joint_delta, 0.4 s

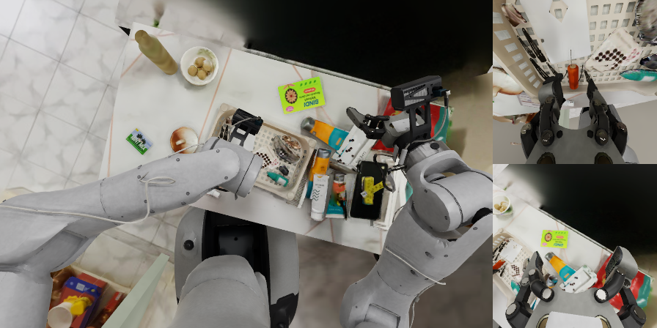R joints -87 -74 113 -118 -57 -25 66, 453 -341 174, 78 23 -58, 27 -96 -1, 121. L joints 25 -83 -4 -83 25 47 -80, 323 -36 37, -1 -1 -100, -46 -89 2, 41. Camera 359 -63 705, -7 0 -100, -4 -100 0

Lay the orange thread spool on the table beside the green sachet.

L492497521515478498527499
